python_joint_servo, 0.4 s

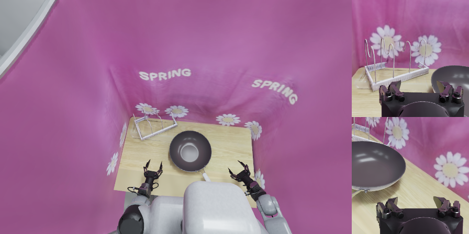R joints 42 -50 -108 135 24 -10 -21, 311 -306 208, 74 32 -59, 56 -78 28, 79. L joints 122 -73 -34 -137 -14 6 -4, 305 202 207, 93 -13 -35, -12 -99 7, 79. Camera 64 57 1346, 45 3 -89, 6 -100 0
right.servo_j([0.730, -0.880, -1.881, 2.354, 0.414, -0.171, -0.367])
right.gripper.move(0.079)
left.servo_j([2.123, -1.270, -0.585, -2.393, -0.242, 0.111, -0.067])
left.gripper.move(0.079)

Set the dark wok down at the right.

right.servo_j([0.723, -0.718, -1.890, 2.321, 0.230, -0.105, -0.409])
right.gripper.move(0.070)
left.servo_j([2.064, -1.255, -0.535, -2.407, -0.322, 0.223, -0.139])
left.gripper.move(0.070)
